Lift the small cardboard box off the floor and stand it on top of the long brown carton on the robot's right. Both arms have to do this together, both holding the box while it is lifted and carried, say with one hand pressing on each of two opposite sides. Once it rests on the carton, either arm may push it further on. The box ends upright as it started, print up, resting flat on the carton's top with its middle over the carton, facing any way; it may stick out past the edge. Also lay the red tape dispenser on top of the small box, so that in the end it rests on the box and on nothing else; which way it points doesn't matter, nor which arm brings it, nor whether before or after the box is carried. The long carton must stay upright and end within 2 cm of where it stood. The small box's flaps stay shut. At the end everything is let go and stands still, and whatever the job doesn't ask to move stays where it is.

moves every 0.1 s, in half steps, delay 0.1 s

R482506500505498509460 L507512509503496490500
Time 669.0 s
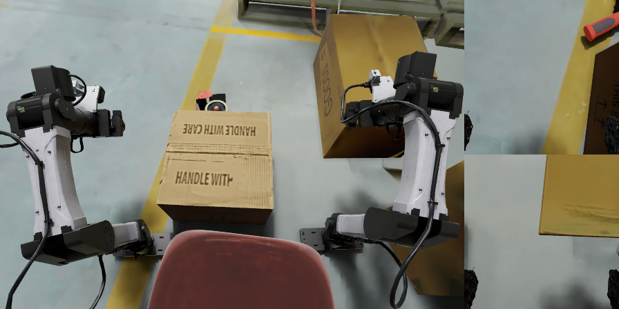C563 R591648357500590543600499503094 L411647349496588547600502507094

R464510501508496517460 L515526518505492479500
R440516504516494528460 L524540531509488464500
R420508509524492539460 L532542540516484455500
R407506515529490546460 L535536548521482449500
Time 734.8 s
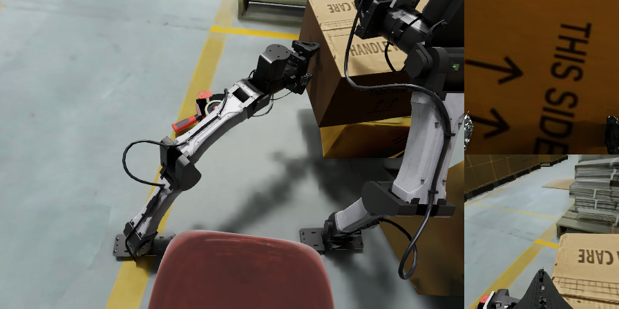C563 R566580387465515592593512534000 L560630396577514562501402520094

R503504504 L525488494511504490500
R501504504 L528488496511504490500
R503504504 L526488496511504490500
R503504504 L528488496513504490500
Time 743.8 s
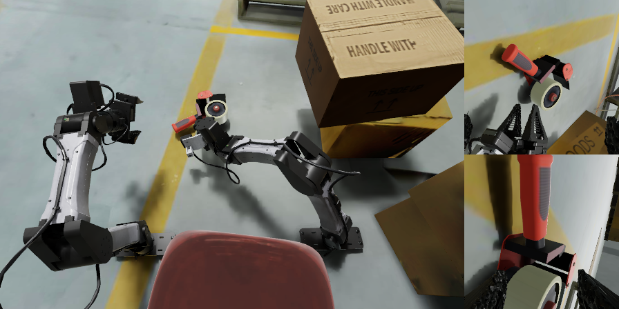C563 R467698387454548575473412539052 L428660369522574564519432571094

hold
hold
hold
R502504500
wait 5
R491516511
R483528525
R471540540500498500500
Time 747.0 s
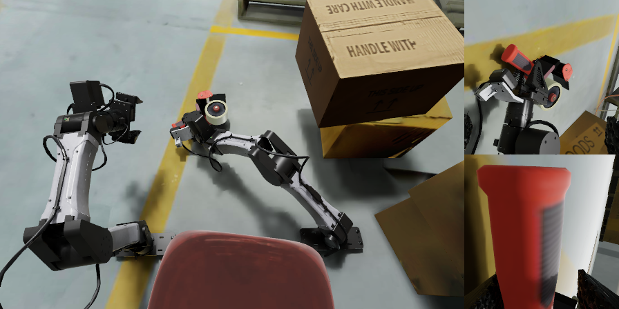C563 R452712405452544576475410536052 L428660369522574564519432571094

R510518503493498495500
R508514501495498497500
R504510499
R500504498
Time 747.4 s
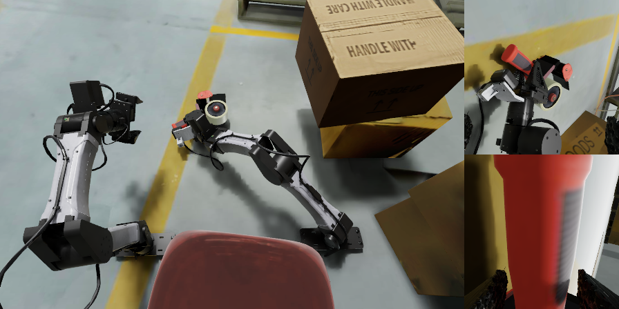C563 R454714405453547575473412539052 L428660369522574564519432571094

hold
hold
hold
R500500498500500500460
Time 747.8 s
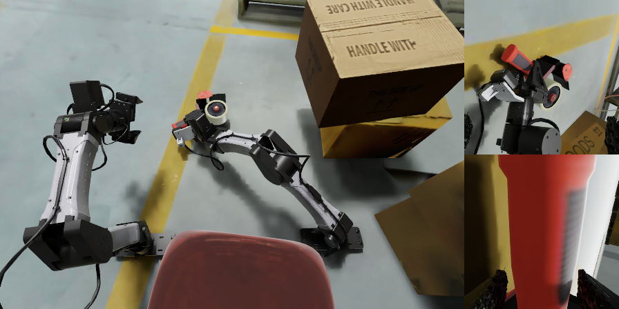C563 R454714405453548574473412539052 L428660369522574564519432571094

R500502498500500500460
R500502498500500500467
R502502500500502498468
R502502500500502498468
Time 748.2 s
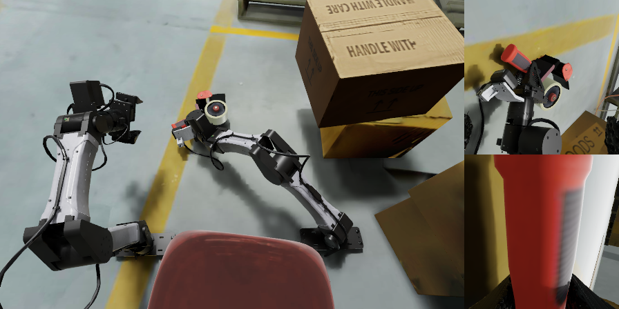C563 R454714405452547574473412539033 L428660369522574564519432571094

hold
R498488502502502502490
R497474506506502503490
R497448508509502505490
R497422510511504509490
R501394508514504510490
R505364507516506512490
R511340507518508512490
R511342507518508512490
R507344509520508515490
R502344516523508519490
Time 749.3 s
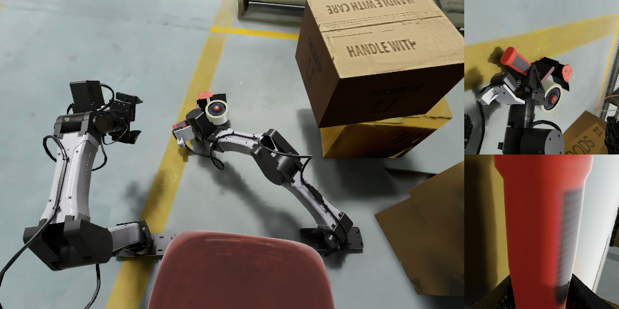C563 R455714404454551572470414541033 L428660369522574564519432571094

R500344518525508521490
R500344518525508521490
R500344516525508521490
R499346518525508523490
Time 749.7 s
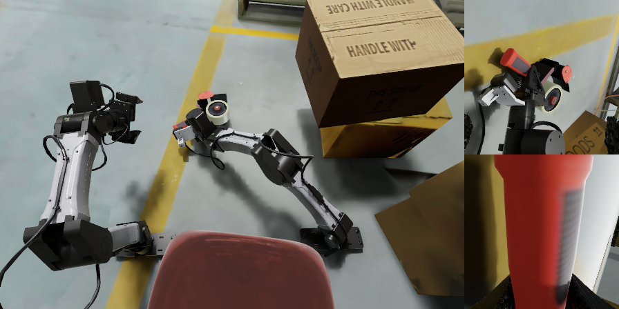C563 R456713404455552573469415542033 L428660369522574564519432571094

R494352517523506523490
R496342513523504523490
R499348506519504520490
R506362499516502516490
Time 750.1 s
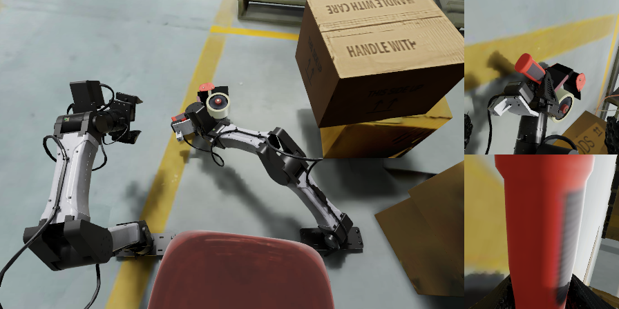C563 R457699406455545577474411537033 L428660369522574564519432571094

R511388492512502511490
R514410488507502505490
R518428483
R520438481500502498490
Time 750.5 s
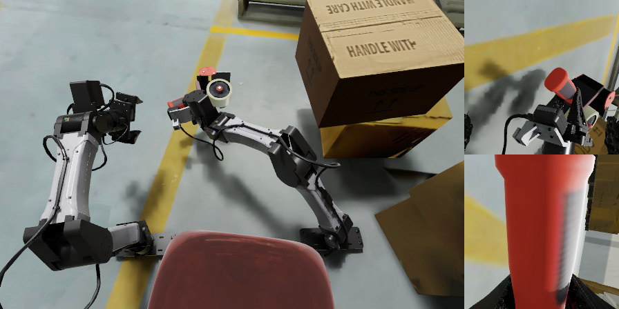C563 R458679406455535582482406531033 L428660369522574564519432571094

R519438479
R521434477500500500490
R521430475
R521426475500500502490
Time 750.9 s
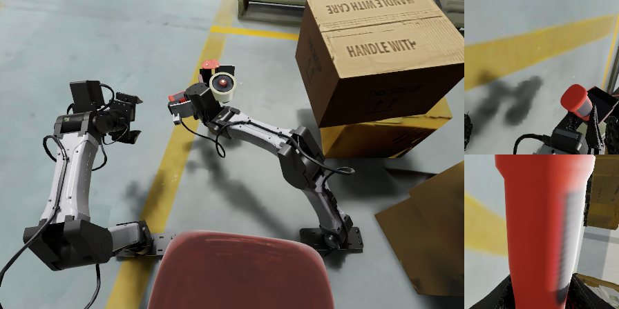C563 R462670404456535583482406530033 L428660369522574564519432571094

R523424475502500502490
R523426475502502502490
R523426475
R522426473502500502490
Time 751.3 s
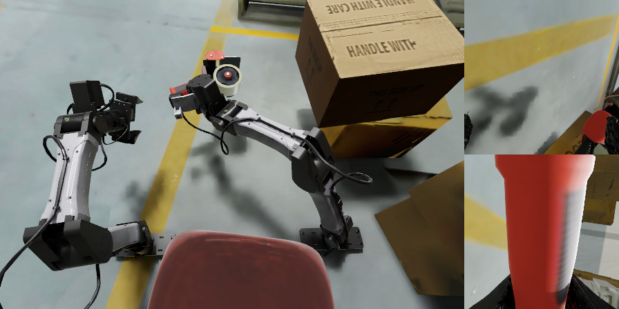C563 R467658402458533585484406529033 L428660369522574564519432571094

R520422473
R520416473503500504490
R522410473505500505490
R522402473507500507490
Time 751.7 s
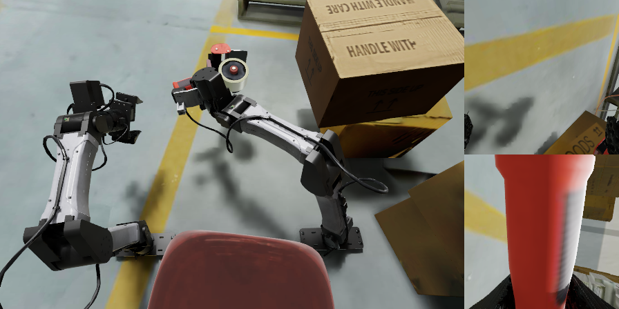C563 R472649399460533585484406529033 L428660369522574564519432571094

R524396470507498507490
R524392470509498507490
R526392468509498507490
R528396470509498507490
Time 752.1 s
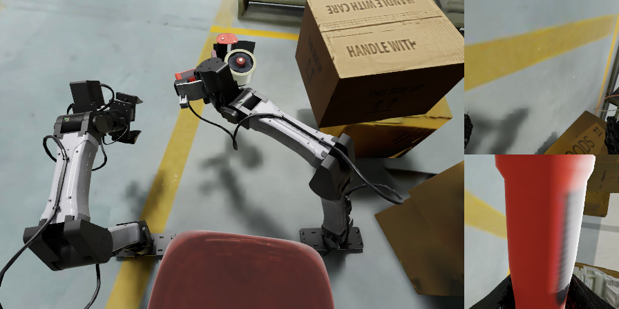C563 R477636396461530587487405527033 L428660369522574564519432571094

R528402470509498505490
R528406470508498503490
R530408470508498503490
R532410467508496501490
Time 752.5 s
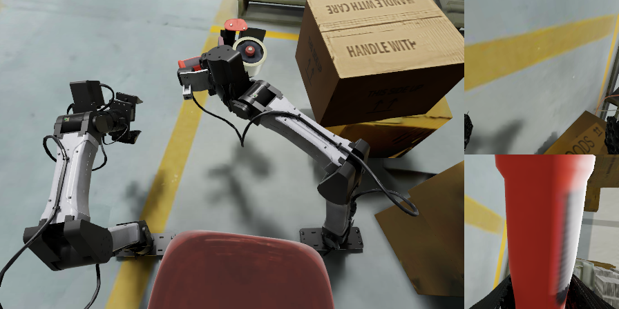C563 R482623392462525589491403523033 L428660369522574564519432571094

R536412467510496501490
R538410466510496501490
R540412468510496501490
R540412470512496500490
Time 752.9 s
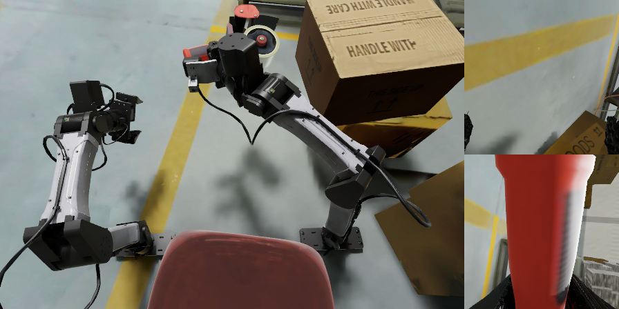C563 R488610388462521590494402520033 L428660369522574564519432571094

R540416470512496500490
R540418470512496498490
R543420474512494498490
R545422474514494498490
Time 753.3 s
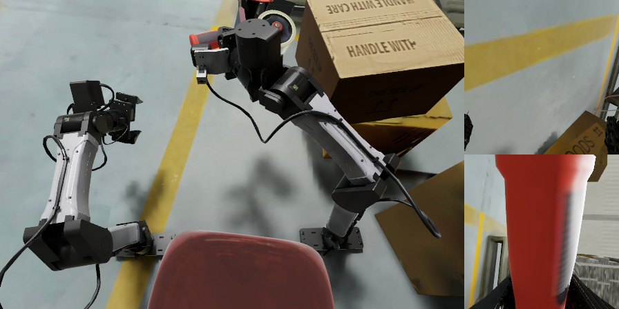C563 R495596383462514591497401514033 L428660369522574564519432571094

R551426475514494498490
R551428473514494496490
R553430474514492496490
R553434476514492496490
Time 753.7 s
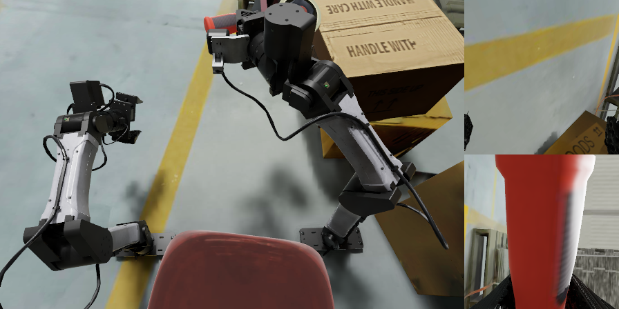C563 R506584379464507593500400508033 L428660369522574564519432571094

R556446480511492494490
R556456484509492493490
R533474489505488493490
R533484493503488492490
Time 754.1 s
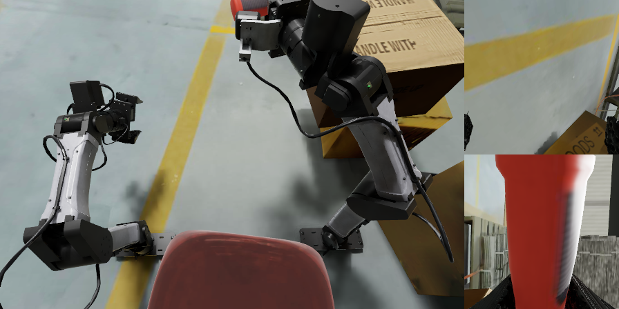C563 R520573376469501595502400501033 L428660369522574564519432571094

R534492499501488490490
R529498502501488490490
R537496503501490490490
R541496502501490492490
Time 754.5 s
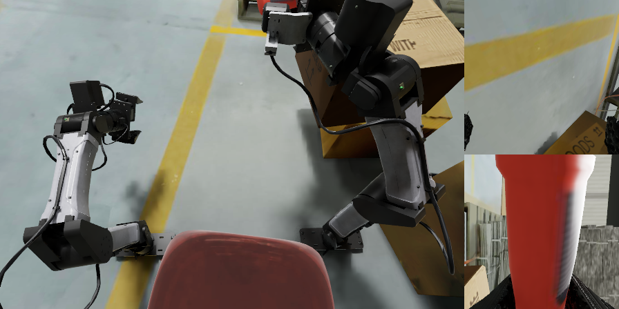C563 R532570375473500596502400501033 L428660369522574564519432571094

R539498507499492492490
R542500510499492492490
R540504513499492492490
R538506515499492492490
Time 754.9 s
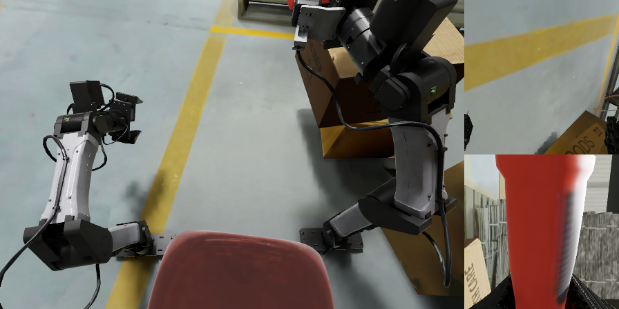C563 R546568375479500598501400501033 L428660369522574564519432571094

R541504517499492490490
R541506523499494490490
R538508529499492490490
R538506529501492490490
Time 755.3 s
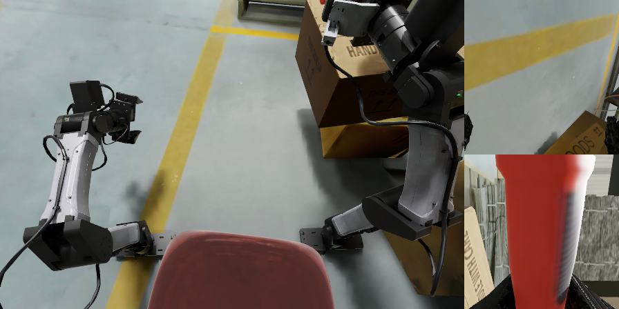C563 R561567375488501599501400501033 L428660369522574564519432571094

R542500526503492490490
R538496525505492489490
R540496529505494489490
R543496534505494489490
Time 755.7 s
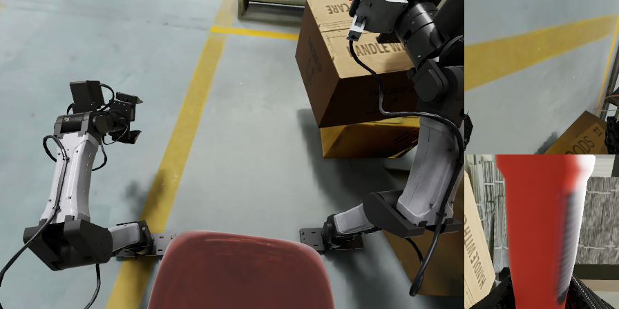C563 R575567376496500600499400500033 L428660369522574564519432571094

R533496536505492489490
R536498543505492489490
R539500551505490489490
R528500553505488489490
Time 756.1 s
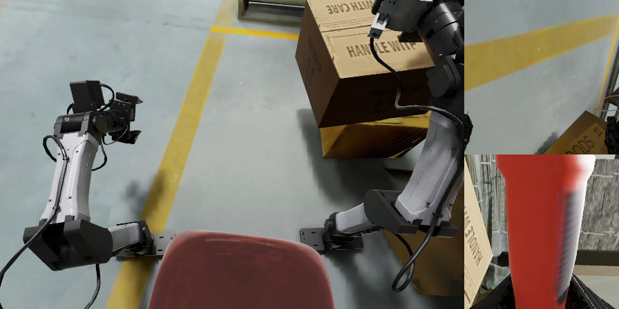C563 R586567376504500600498400500033 L428660369522574564519432571094

R529514565503488490490
R529528579499484490490
R522550584490480489490
R515558577484480490490
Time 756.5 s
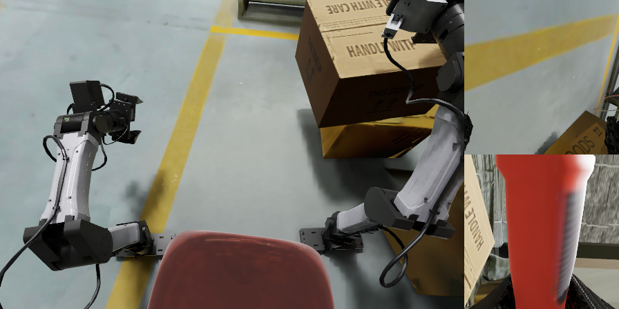C563 R595570378508503600497400503033 L428660369522574564519432571094

R495556569483476490490
R487562564479476493490
R486568560473476496490
R487566554473478496490
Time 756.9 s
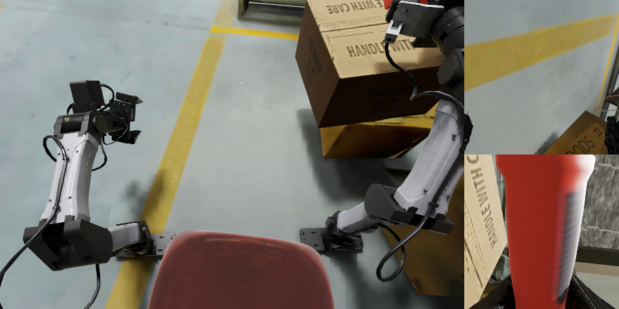C563 R596576382505511599495401511033 L428660369522574564519432571094

R489560550475480497490
R490558546476482499490
R492558544476482501490
R494556543478482503490
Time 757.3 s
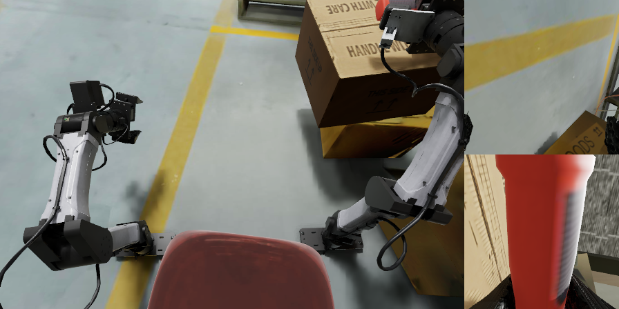C563 R596583383503522597495403522033 L428660369522574564519432571094

R494554543480482503490
R492552544482484504490
R492544544484484504490
R492540544486484504490
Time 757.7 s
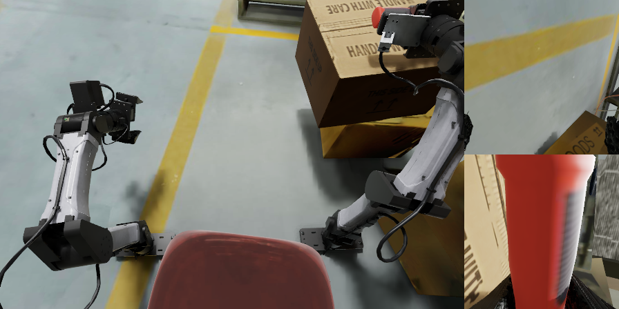C563 R596588383502531595497405531033 L428660369522574564519432571094

R492534544490484503490
R492538544491484505490
R490540544489484506490
R490544544487484506490
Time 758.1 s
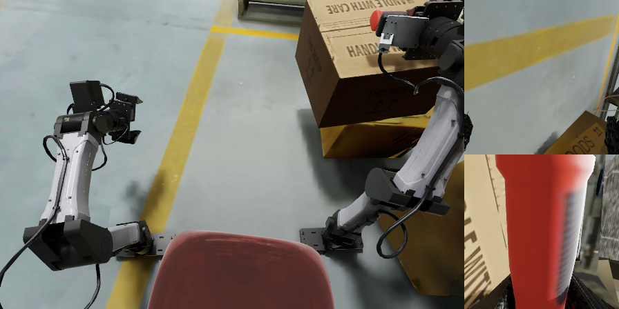C563 R596590383502534594497406534033 L428660369522574564519432571094

R492538544491486505490
R492532546493486505490
R492528547495486505490
R492526546497486505490
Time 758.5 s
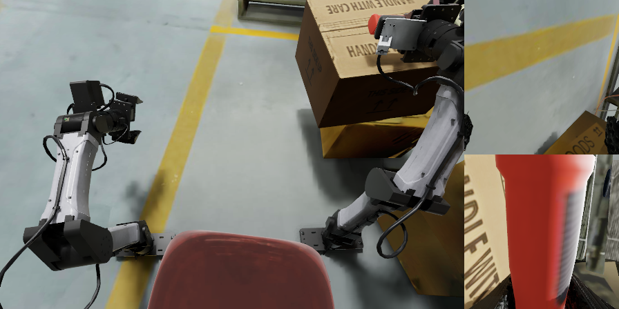C563 R596592383501537593498407537033 L428660369522574564519432571094

R492526546497486505490
R492526546497486505490
R491512540500486502490
R494504533502488502490
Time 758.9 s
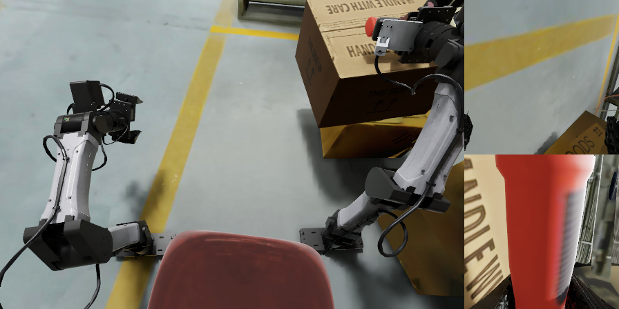C563 R596595385499540592499408540033 L428660369522574564519432571094

R495498523504492499490
R494496513504494501490
R495494505
R498496500
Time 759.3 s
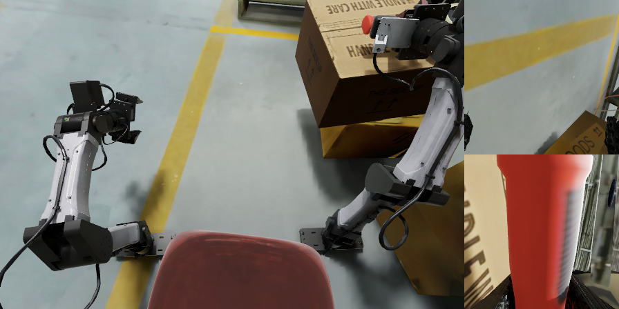C563 R595596389495539592498408539033 L428660369522574564519432571094

hold
R504498497
R504498497
R504500497
R504500497
R504500497
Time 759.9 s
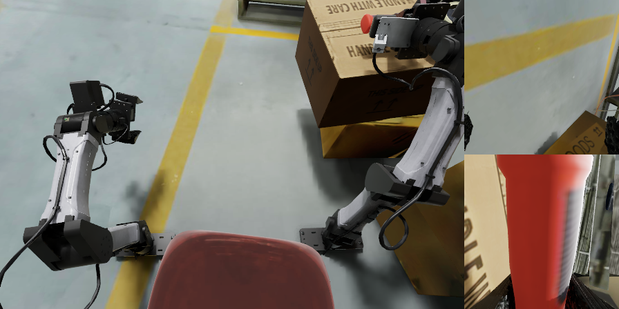C563 R595595389493538592498408538033 L428660369522574564519432571094

R503498495
R503498495
R503498495
R501498496
R501498496
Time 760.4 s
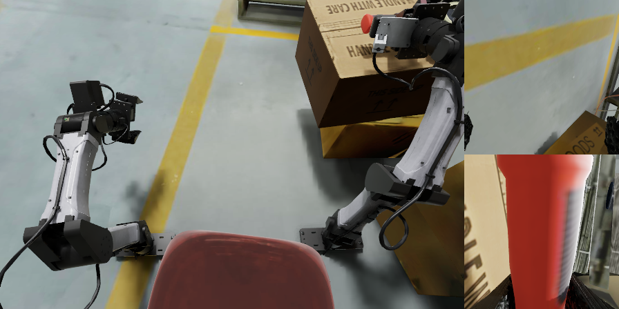C563 R595596389494538592498408538033 L428660369522574564519432571094

R499498496
R499498496
R499498496
R497504496496500501525
R497510496494500499525
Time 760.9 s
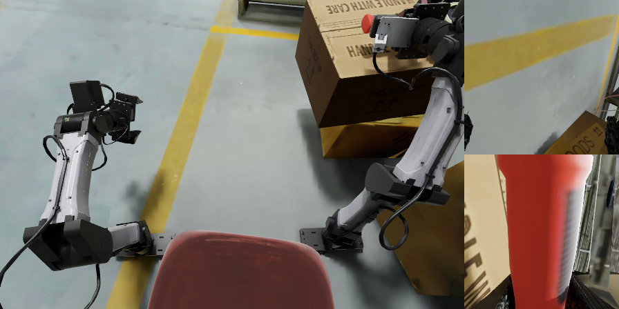C563 R595595389495538592498408538034 L428660369522574564519432571094

R497514496492500499522
R498542502482498504500
R498550502481498507500
R497550505479498507500
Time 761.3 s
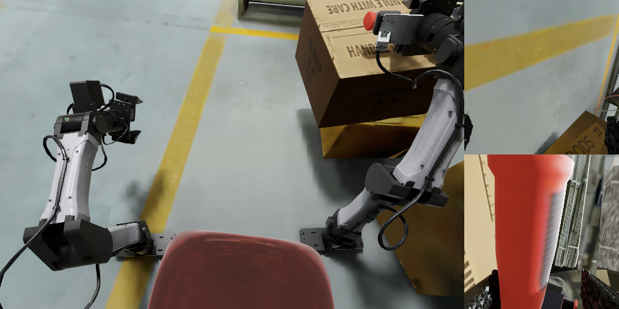C563 R596591388497533594494406533057 L428660369522574564519432571094

R498548486483498508500
R498542468487498510500
R498536442493500509500
R497514418503500510500
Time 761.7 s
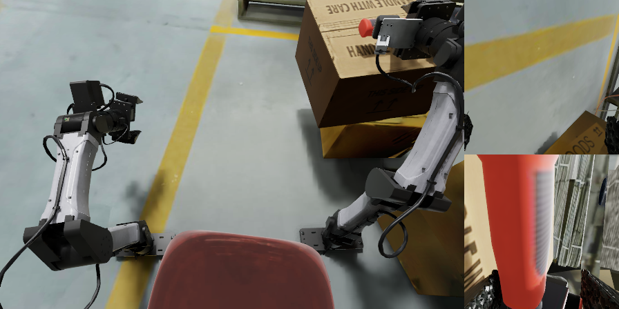C563 R597593386498535594495406534057 L428660369522574564519432571094

R489504407509502509500
R486514413508500511500
R487536451498498514500
R494552471490500517500
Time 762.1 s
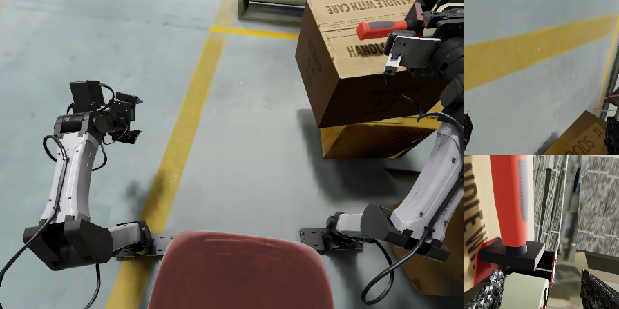C563 R597585369503518598491402518057 L428660369522574564519432571094

R496562484487502522500
R500568482485504522500
R499562478485504522500
R500558488483504521500
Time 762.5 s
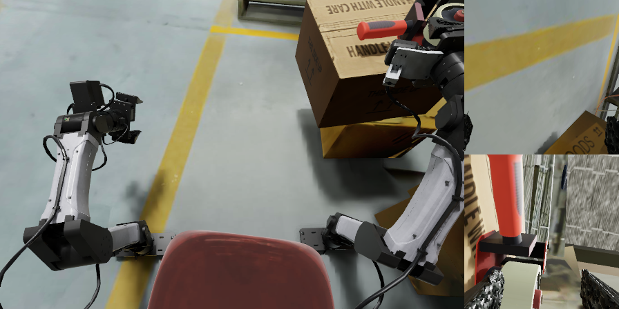C563 R596584363505511599491401511057 L428660369522574564519432571094

R503562495481502521500
R506572503477502523500
R509578505475504524500
R506574501477502523500
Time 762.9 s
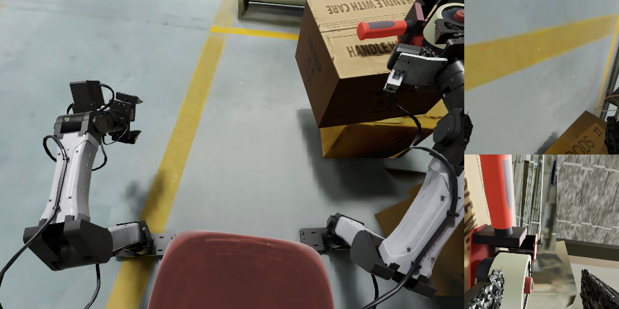C563 R595581359507505600490401506057 L428660369522574564519432571094

R504570497479504523500
R506570497479504523500
R506572503477502523500
R508574513475502522500
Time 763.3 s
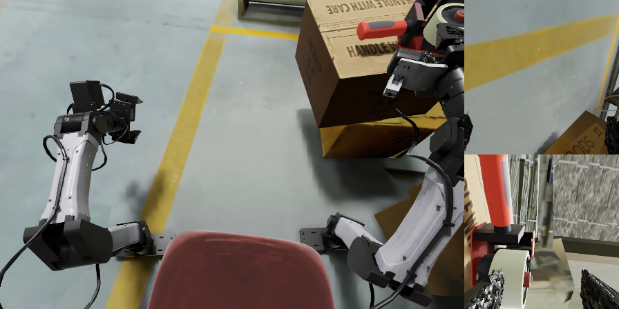C563 R594580355508502600491400503057 L428660369522574564519432571094

R511578519473502522500
R509580523471500522500
R511580523471500522500
R509578521471500522500
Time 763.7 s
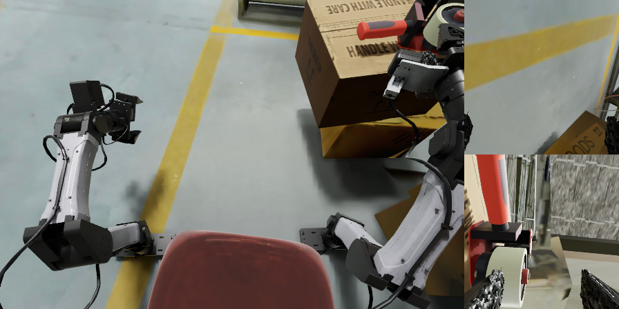C563 R595580355509501600491400502057 L428660369522574564519432571094

R506574517473500522500
R503564510476500517500
R501554504478500513500
R500544502481500511500
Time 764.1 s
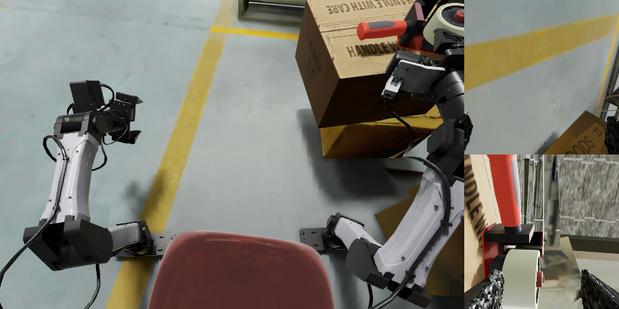C563 R595585356509506599497400506057 L428660369522574564519432571094

R498532500487500506500
R498520498490500503500
R500512500494500501500
R500506500
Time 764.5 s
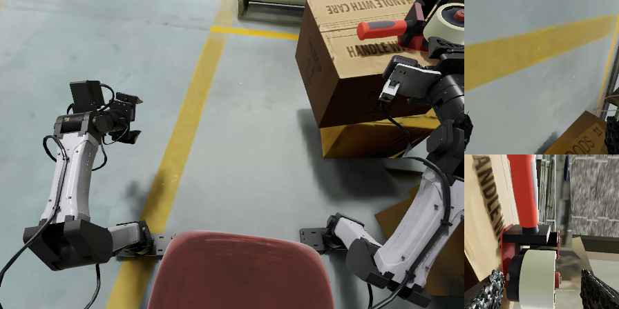C563 R595589356509512599500401512057 L428660369522574564519432571094

hold
R500496500
R500494500
R500494500
R500494500
R500494500
R500494500
R500494498
R500494498
R498494498
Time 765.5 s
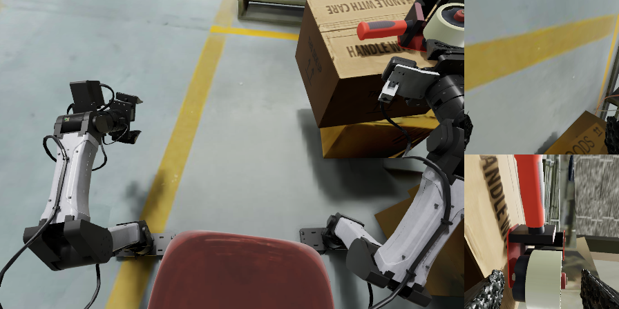C563 R595590356509514599501401514057 L428660369522574564519432571094

R498494498
R500494500
R500496500
hold
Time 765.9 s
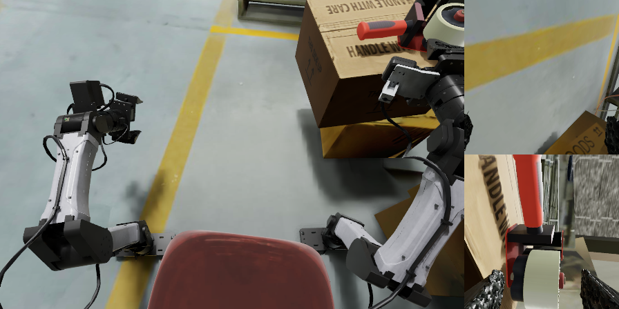C563 R595589356509513599500401513057 L428660369522574564519432571094

hold
hold
hold
hold
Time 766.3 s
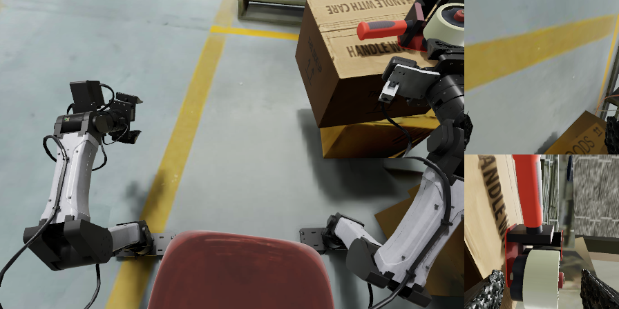C563 R595589356509513599500401513057 L428660369522574564519432571094

hold
hold
hold
hold
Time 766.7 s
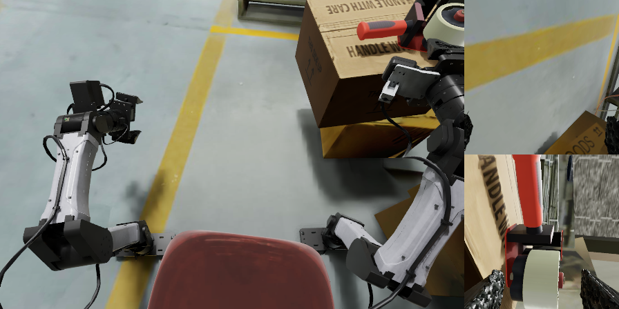C563 R595589356509513599500401513057 L428660369522574564519432571094

done
